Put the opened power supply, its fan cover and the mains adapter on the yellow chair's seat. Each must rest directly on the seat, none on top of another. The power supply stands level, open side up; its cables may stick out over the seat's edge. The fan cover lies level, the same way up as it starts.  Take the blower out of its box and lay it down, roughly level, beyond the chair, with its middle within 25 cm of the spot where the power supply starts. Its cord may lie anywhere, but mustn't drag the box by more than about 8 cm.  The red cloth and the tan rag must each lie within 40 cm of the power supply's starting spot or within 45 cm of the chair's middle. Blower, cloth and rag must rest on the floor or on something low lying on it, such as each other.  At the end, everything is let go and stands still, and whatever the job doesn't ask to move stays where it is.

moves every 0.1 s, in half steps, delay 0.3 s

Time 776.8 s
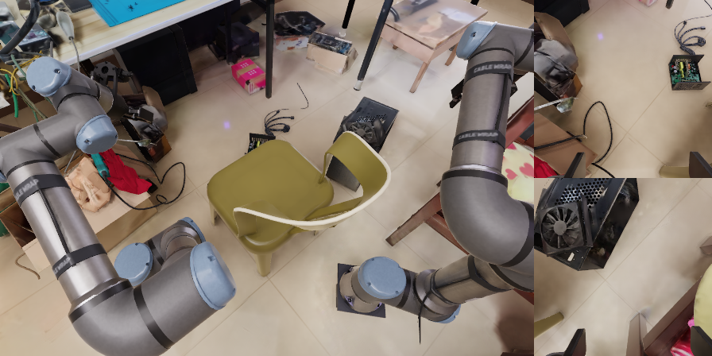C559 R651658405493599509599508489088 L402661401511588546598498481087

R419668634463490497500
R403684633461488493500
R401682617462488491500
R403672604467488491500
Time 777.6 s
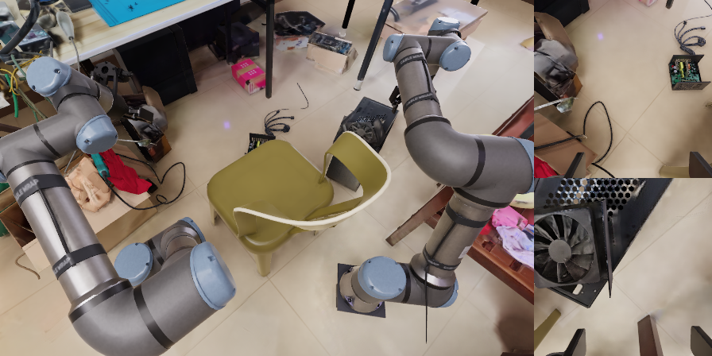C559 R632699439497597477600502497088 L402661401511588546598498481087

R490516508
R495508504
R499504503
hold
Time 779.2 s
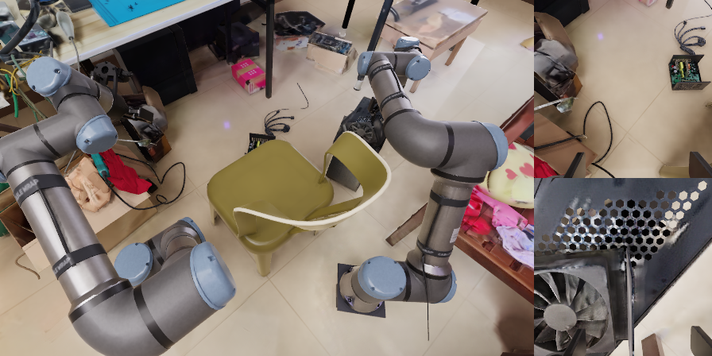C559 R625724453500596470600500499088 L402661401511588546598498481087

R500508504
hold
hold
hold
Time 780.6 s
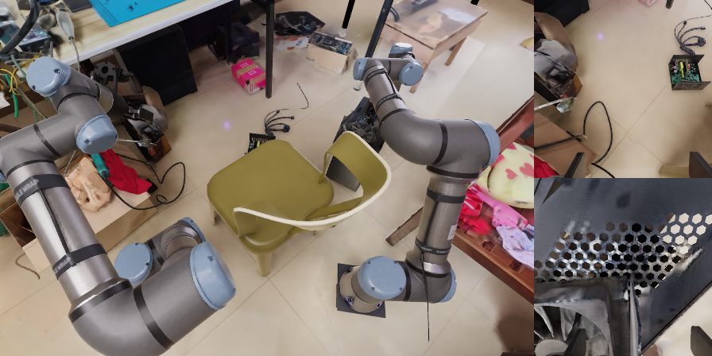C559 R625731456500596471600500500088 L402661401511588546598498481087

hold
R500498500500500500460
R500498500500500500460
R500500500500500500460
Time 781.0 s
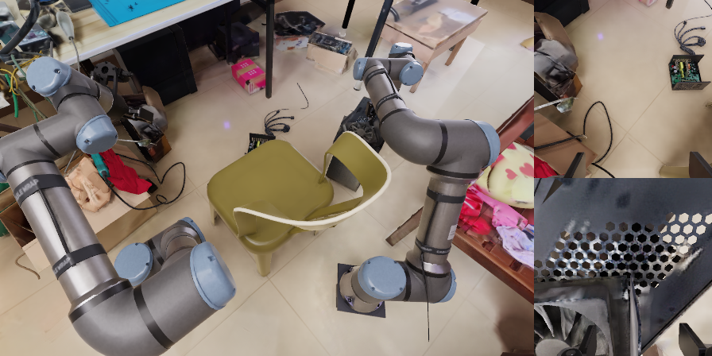C559 R625731456500596471600500500065 L402661401511588546598498481087

R500500500500500500460
R500500500500500500467
R500500500500500500481
R500500500500500500492
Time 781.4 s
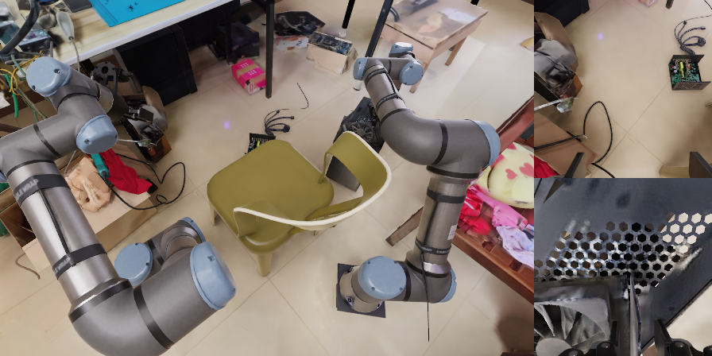C559 R625730456500596471600500500026 L402661401511588546598498481087

R500500500500500500493
hold
hold
hold
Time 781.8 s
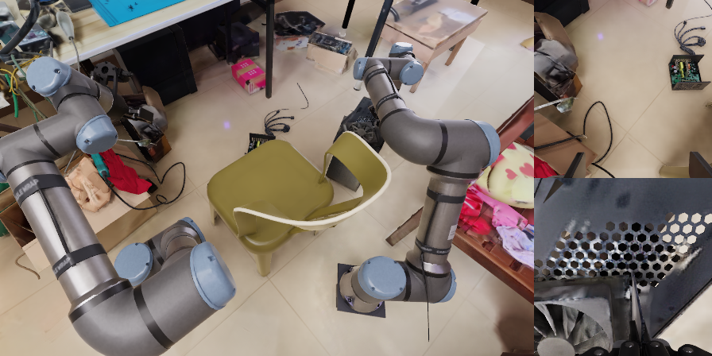C559 R625730456500596471600500500004 L402661401511588546598498481087

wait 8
R498498501
R492492501502506499497
R484480504502514499497
R472464504506524498497
R460448507507534497497
R450432509509544495497
R439418508509554495497
R430406508509562496497
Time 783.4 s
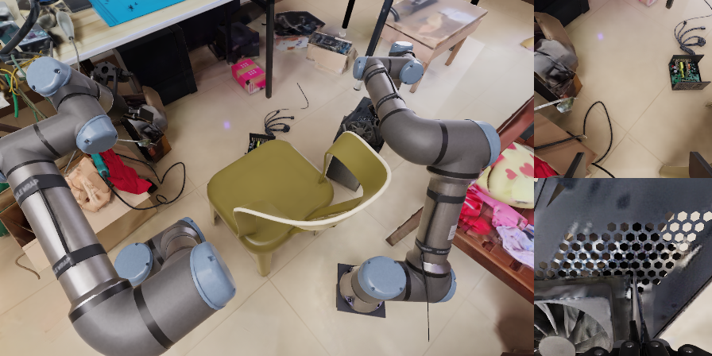C559 R623729456499596471600499495003 L402661401511588546598498481087

R421394507509570496497
R413386503510574498497
R410378500508580499497
R406372495507582502497
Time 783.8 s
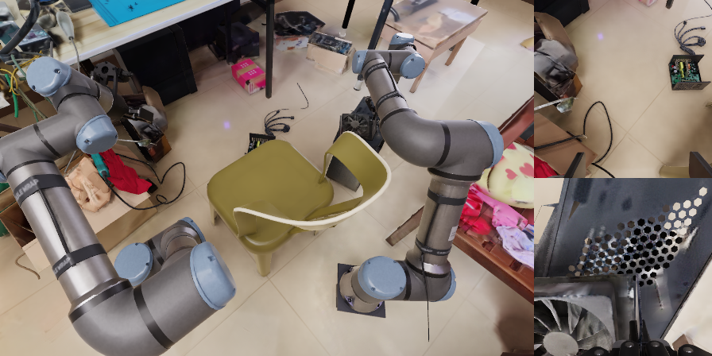C559 R617720457496597475597498474003 L402661401511588546598498481087

R405368492505584502497
R403366488504586505497
R404366483502584506497
R405368481500584506497
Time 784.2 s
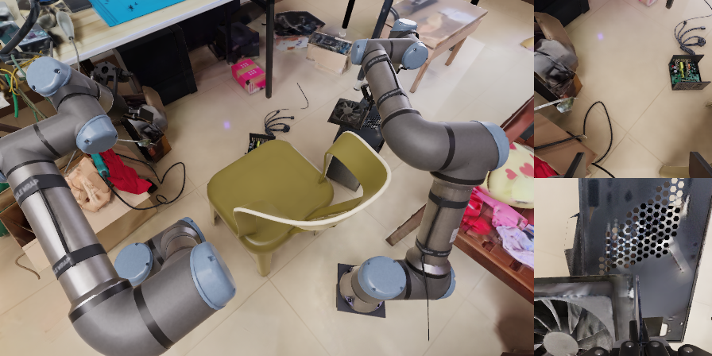C559 R606706457489598482583499445003 L402661401511588546598498481087

R410372477498580507497
R415378473499576509497
R421386472497570510497
R427394472495564510497
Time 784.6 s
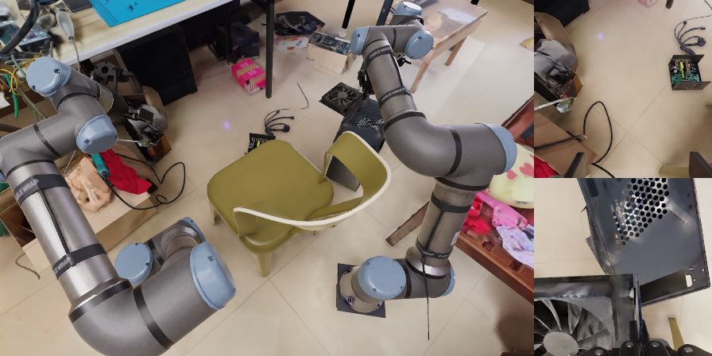C559 R595690456482598488559501419003 L402661401511588546598498481087

R436406473495556510497
R446420476495548508497
R455434479497538508497
R468452484498528505497
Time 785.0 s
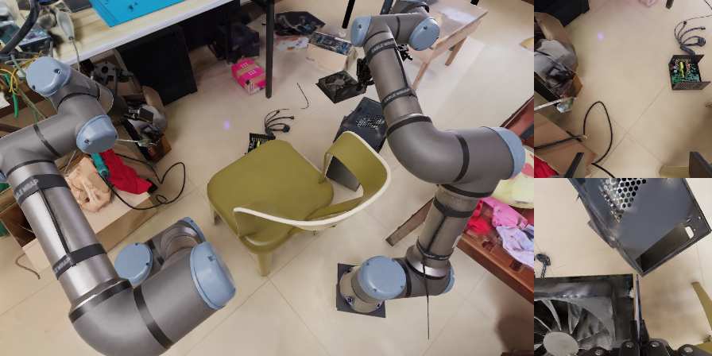C559 R585677452476597493532501405003 L402661401511588546598498481087

R479468489499518503497
R487480494499510503497
R494490496
R497494497
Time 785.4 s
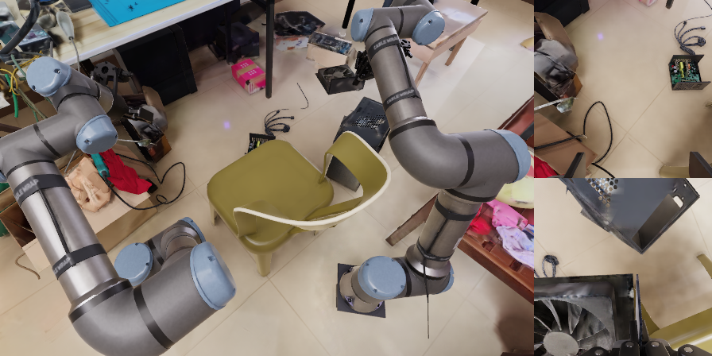C559 R580669450472596496515500401003 L402661401511588546598498481087

R497496499
hold
hold
L505494509500504500500
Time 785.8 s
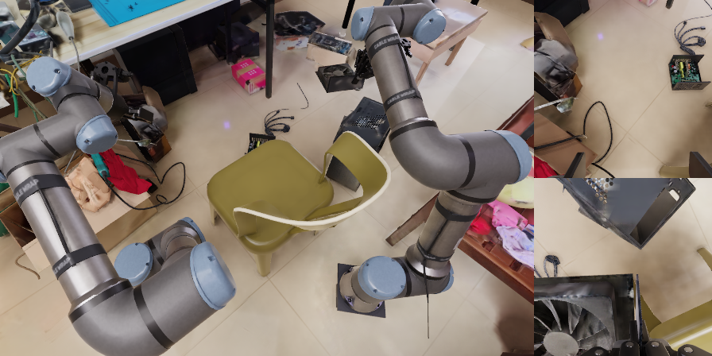C559 R579667449471596496512500401003 L402661401511588546598498481087

L521480533504512499500
L549458571507526497500
L587434616513542495500
L636416660517560494500
L695408697520574490500
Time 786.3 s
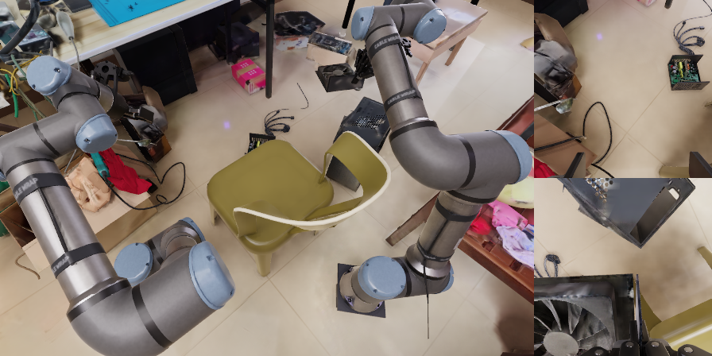C559 R579667449471596496512500401003 L403661402512588546598498479087

L669428662516562492500
L724434676517570489500
L675456626514552491500
L742460639515564488500
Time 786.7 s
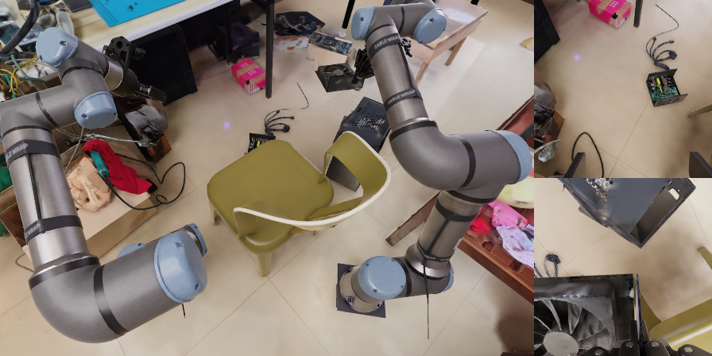C559 R579667449471596496512500401003 L416652419524584548591497458087

L691472602512550491500
L768478613515564488500
L714486583512550491500
L793498583512562487500
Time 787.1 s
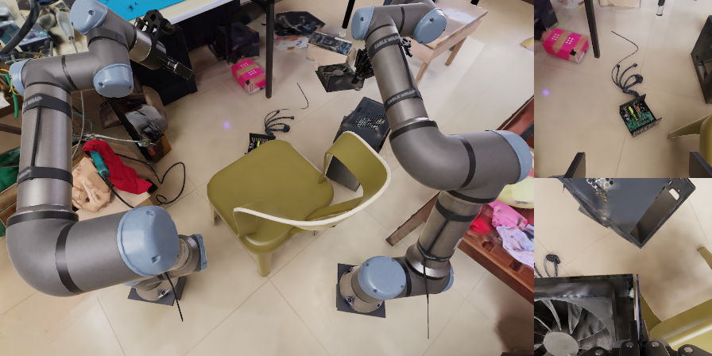C559 R579667449471596496512500401003 L440645437540580545577497437087

L732502557509548490500
L805514546509560486500
L737514527506546489500
L799528510509556486500
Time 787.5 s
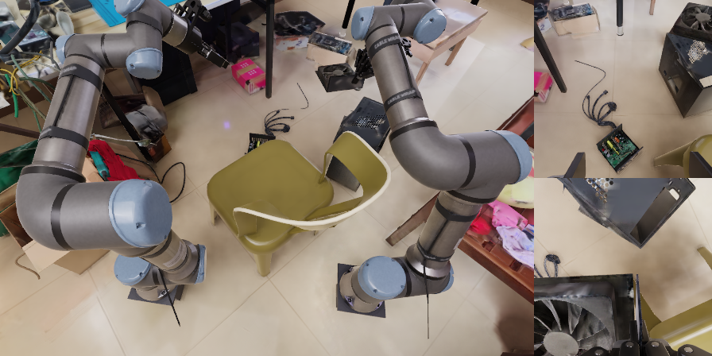C559 R579667449471596496512500401003 L469643449553576538560498420087

L729524500506542489500
L774536478508550488500
L708530478505538492500
L733538460505542490500
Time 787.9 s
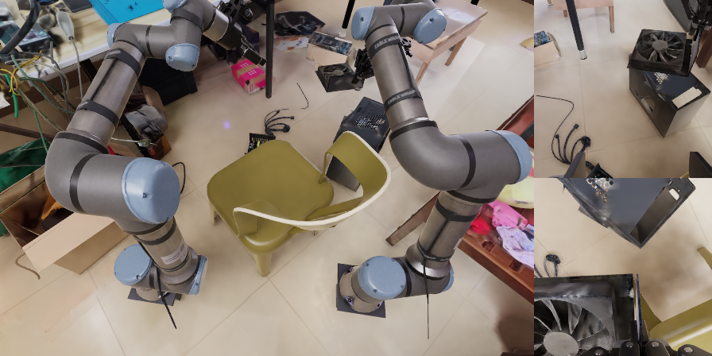C559 R579667449471596496512500401003 L500645454564572528542498409087

L725540450505540490500
L695536451503534490500
L641528461503526492500
L589518475502516495500
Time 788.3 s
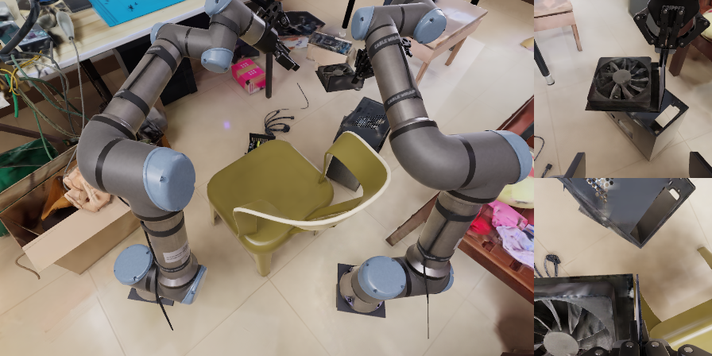C559 R579667449471596496512500401003 L529649451571568518525499403087

L548510486501508497500
L523506493
L511502496
L506502498
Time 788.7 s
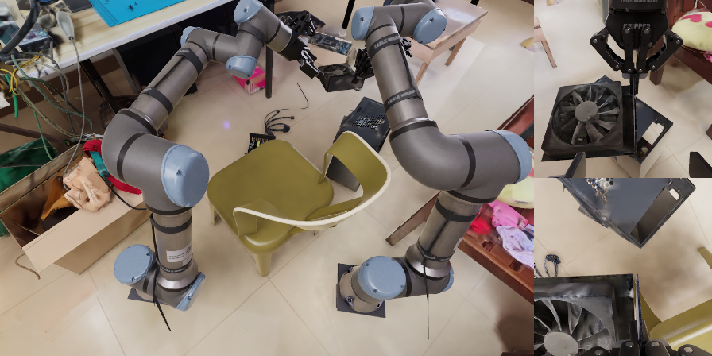C559 R579667449471596496512500401003 L547652446575566510514500401087

hold
hold
hold
hold
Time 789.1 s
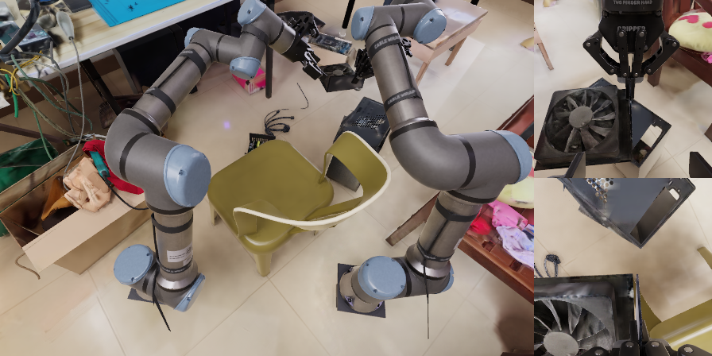C559 R579667449471596496512500401003 L549653446575566509512500401087

hold
L531526508
L592580516
L624610517
L611598515
L580572508
L546542504
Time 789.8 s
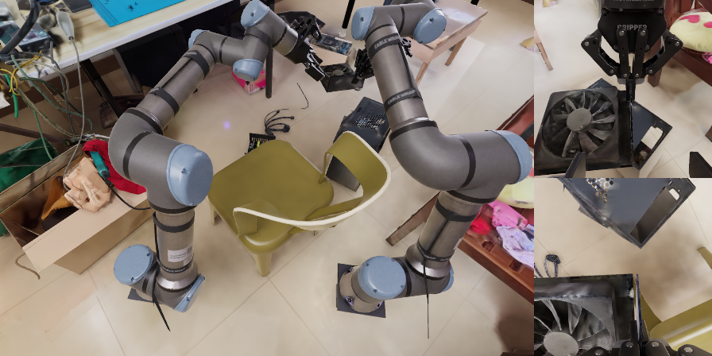C559 R579667449471596496512500401003 L553656447575566509512500401087

L524522501
L511510500
L504504500
hold
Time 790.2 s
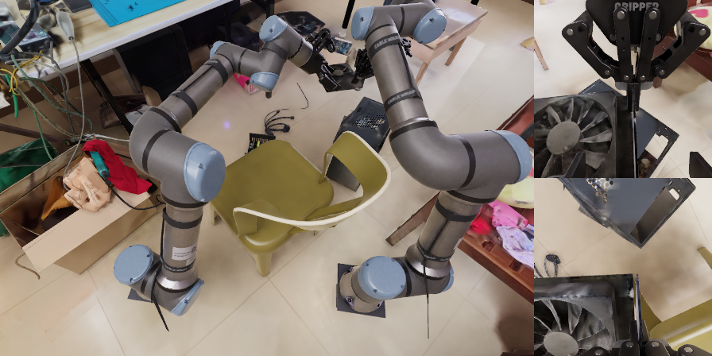C559 R579667449471596496512500401003 L564666448575566509512500401087

hold
L498500501500500500460
L498500501500500500460
L498500501500500500460
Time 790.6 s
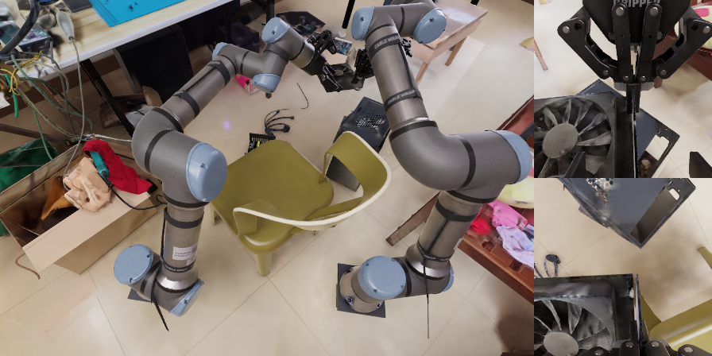C559 R579667449471596496512500401003 L566667448575566509512500401087

hold
L498500501500500500460
L498500501500500500460
L498500501500500500460
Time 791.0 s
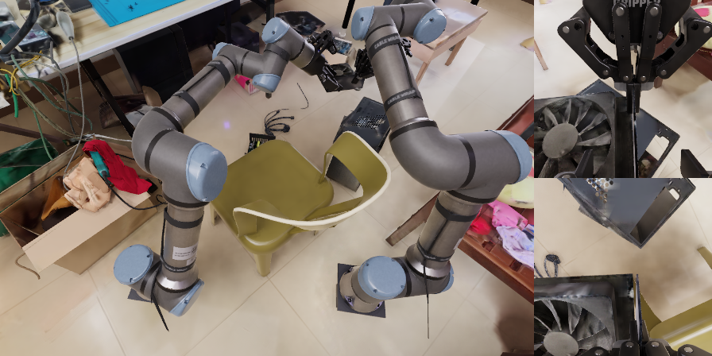C559 R579667449471596496512500401003 L566667448575566509512500401068

L500500500500500500460
L500500500500500500460
L500498500500500500474
L500498500500500500488
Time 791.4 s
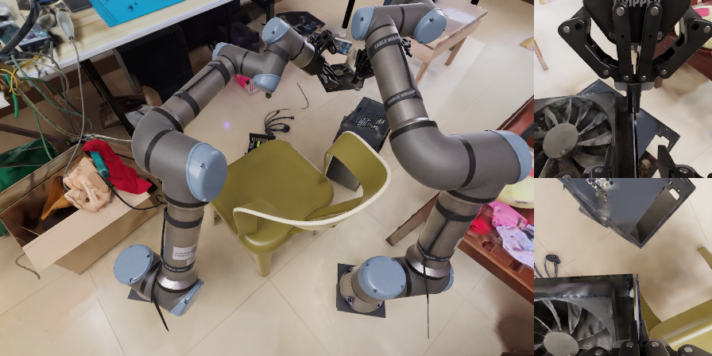C559 R579667449471596496512500401003 L566667448575566509512500401033

L500498500500500500493
hold
hold
hold
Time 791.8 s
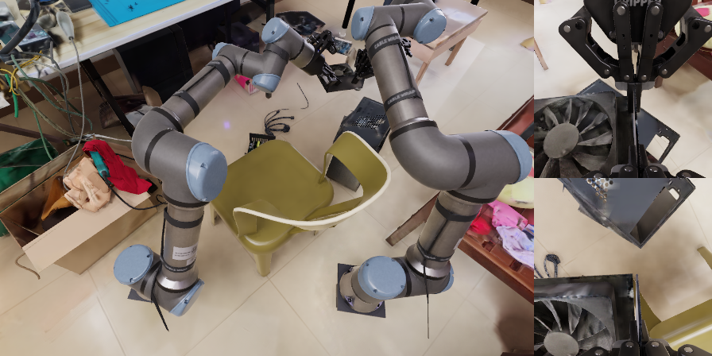C559 R579667449471596496512500401003 L565667448575566509512500401003

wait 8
R502500499500500500526
R502500499500500500526
R502500499500500500526
R502500499500500500526
R499500498500500500513 L499504498
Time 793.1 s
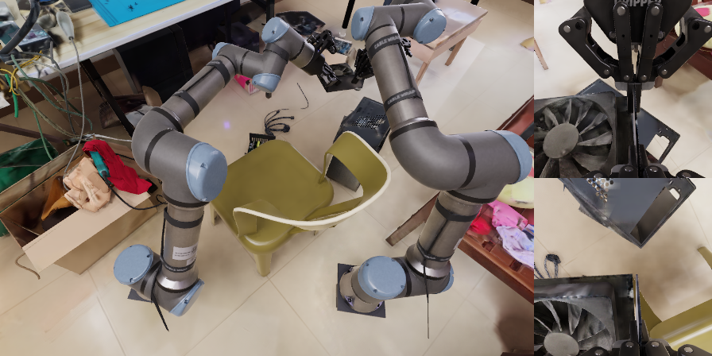C559 R578667449471596497512500401003 L565667448575566509513500401003

L499504498
L499504498
L499504498
hold
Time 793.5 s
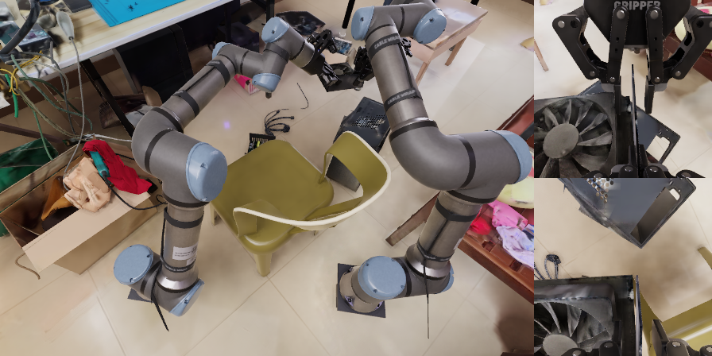C559 R579667449471596497512500401029 L566666448575565509512500401003

hold
hold
hold
hold
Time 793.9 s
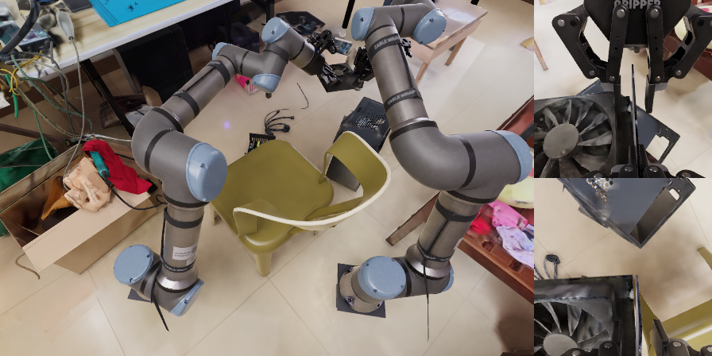C559 R579667449471596496512500401030 L565667448575566509512500401003

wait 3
R503488503
R511460506
R523426508
R533400509
R538390505
R534404500
R525432499
R516460498
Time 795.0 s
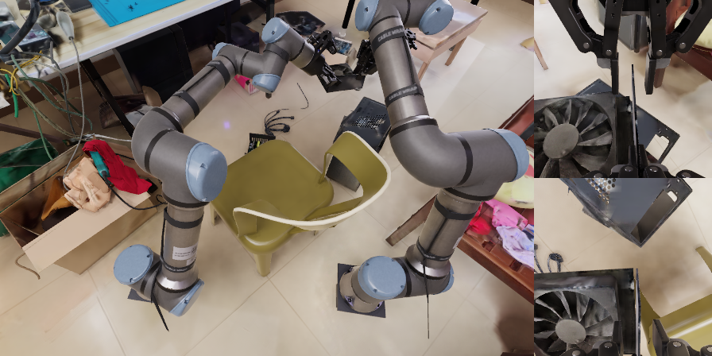C559 R580659450471596497512500401030 L565667448575566509512500401003

R511480500
R506492500
R503498501
hold
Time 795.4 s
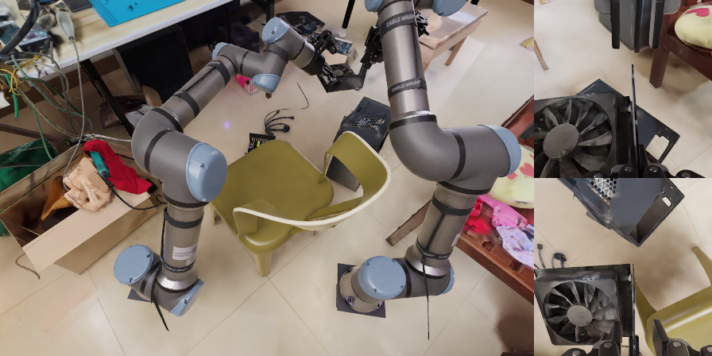C559 R583649450471596497512500401030 L565667448575566509512500401003

hold
hold
hold
L497502499501502502497
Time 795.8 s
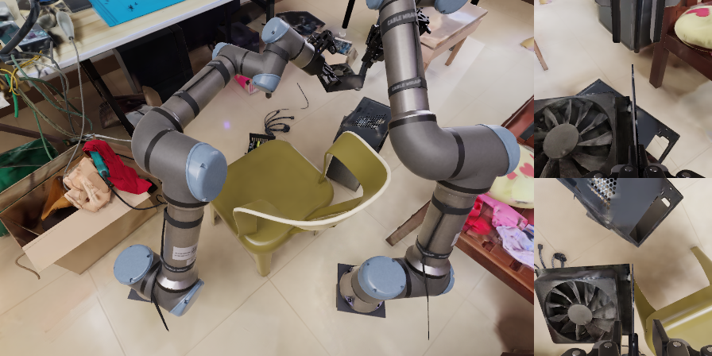C559 R584648450471596497512500401030 L565667448575566509512500401003

L491506493501504504497
L479512484502508506497
L464518473504514509497
L446528461505518513497
L430536445504524516497
L417542429505530518497
